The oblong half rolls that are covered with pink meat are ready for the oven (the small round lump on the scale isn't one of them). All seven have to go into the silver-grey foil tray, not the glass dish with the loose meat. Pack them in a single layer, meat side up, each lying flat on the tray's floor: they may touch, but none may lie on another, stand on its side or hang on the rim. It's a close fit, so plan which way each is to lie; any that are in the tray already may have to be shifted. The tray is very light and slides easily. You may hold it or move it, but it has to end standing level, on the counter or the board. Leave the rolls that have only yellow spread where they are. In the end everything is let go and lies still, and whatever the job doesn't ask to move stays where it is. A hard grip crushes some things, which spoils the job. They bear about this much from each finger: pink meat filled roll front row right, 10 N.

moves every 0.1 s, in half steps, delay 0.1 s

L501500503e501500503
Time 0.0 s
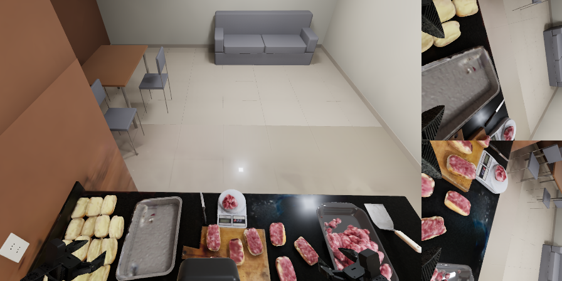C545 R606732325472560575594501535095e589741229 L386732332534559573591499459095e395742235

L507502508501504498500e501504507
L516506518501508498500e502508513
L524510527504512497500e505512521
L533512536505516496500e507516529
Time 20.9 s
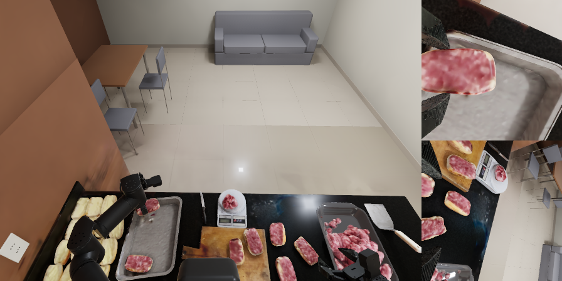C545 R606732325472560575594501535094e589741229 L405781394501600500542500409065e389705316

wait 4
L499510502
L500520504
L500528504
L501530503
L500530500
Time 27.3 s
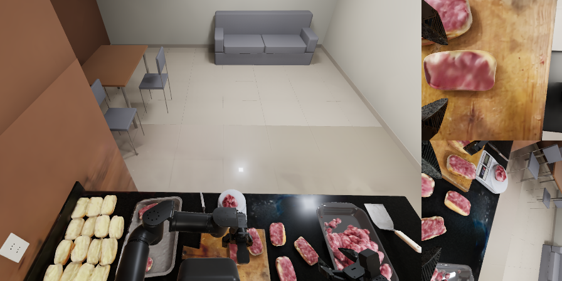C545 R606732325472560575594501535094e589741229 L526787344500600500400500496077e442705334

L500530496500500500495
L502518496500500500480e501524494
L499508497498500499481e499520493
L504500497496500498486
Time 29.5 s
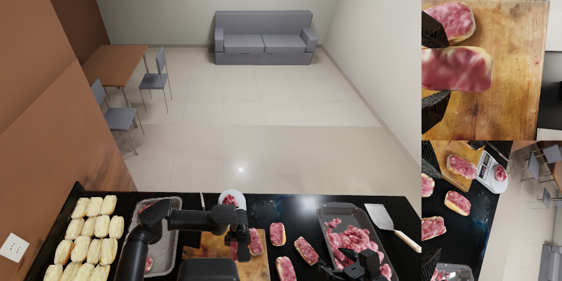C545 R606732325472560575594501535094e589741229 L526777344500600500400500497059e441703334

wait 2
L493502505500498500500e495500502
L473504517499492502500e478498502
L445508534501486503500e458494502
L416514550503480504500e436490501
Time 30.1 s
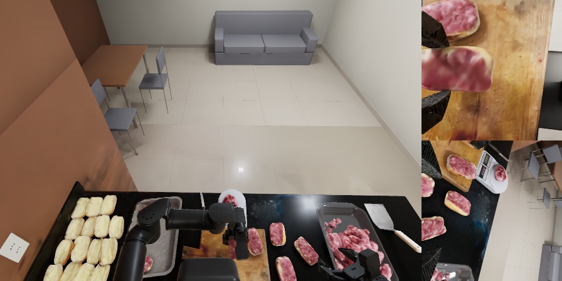C545 R606732325472560575594501535094e589741229 L522778346499600500400499493059e437702334

L389516558502472505500e415486497
L364516562502466505500e401482489
L346514562502462505500e388478480
L330512553502460505500e381476467
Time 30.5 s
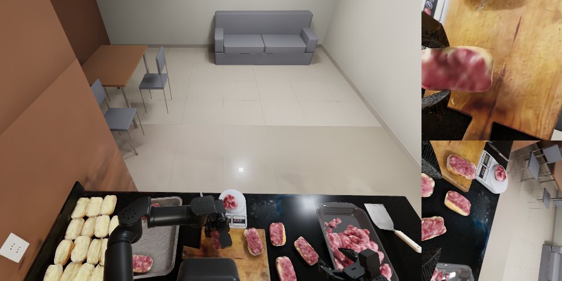C545 R606732325472560575594501535094e589741229 L494781360496600500405496468059e416698332

L320508541502456505500e376474455
L312504527503454504500e376474439
L313502512502452501500e379474425
L319500495500450500500e388476414
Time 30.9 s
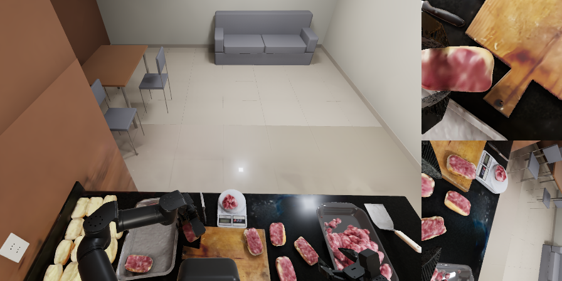C545 R606732325472560575594501535094e589741229 L461782366494600500418495442059e395694322

L329498480500452500500e399478406
L345498466501454498500e411482399
L364498458502456496500e425486395
L381498451502458496500e437490398
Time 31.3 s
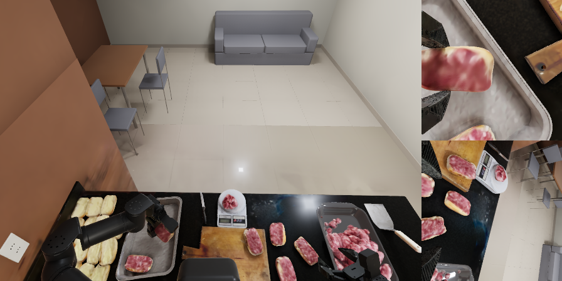C545 R606732325472560575594501535094e589741229 L424781361496600499446497416059e374690301

L401500448502462496500e452494403
L422502451503468495500e464496415
L443502458501474494500e475498429
L460500469500482496500e485500448
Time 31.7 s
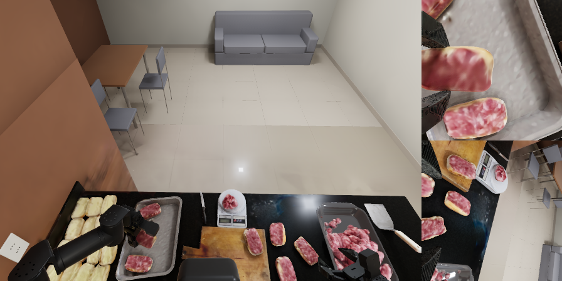C545 R606732325472560575594501535094e589741229 L408781353499600500466499406059e365689285

L478500481501490498500e493502471
L493502492e497500489
hold
hold
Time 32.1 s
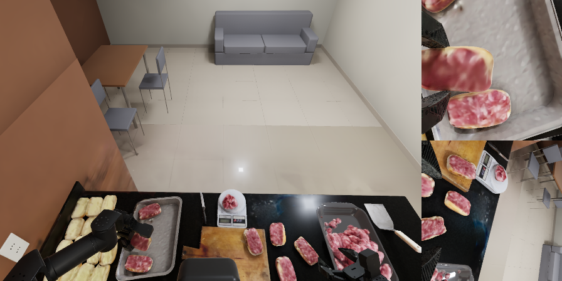C545 R606732325472560575594501535094e589741229 L404781350501600500472500404059e363689279

hold
hold
L500512496
L500522496
L500528496
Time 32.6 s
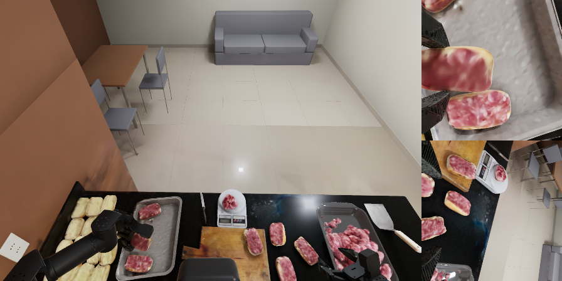C545 R606732325472560575594501535094e589741229 L404783349501600500472501404059e364689279

L498530499
L496532498
L497532496
L499532497
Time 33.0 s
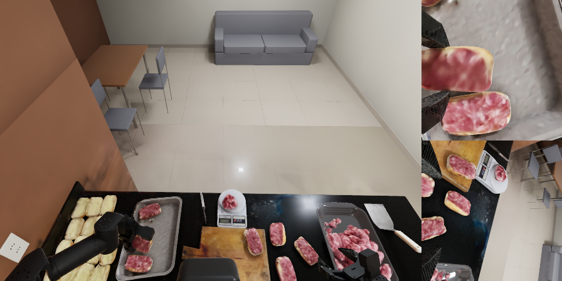C545 R606732325472560575594501535094e589741229 L404788349501600500472501404059e364690280

L498530499
L496526498
L497522496
L499518497
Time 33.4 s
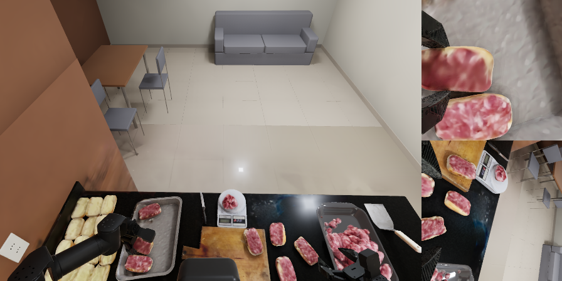C545 R606732325472560575594501535094e589741229 L404793349501600500473501404059e365690282

L499514497
L501508498499498502514
L501504498499498502512
L501502498498500499509
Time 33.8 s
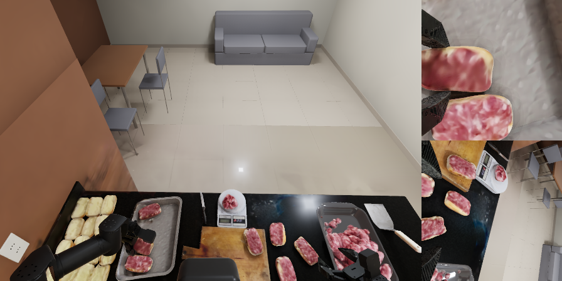C545 R606732325472560575594501535094e589741229 L404795349500600500473500404064e365691283

hold
hold
hold
hold
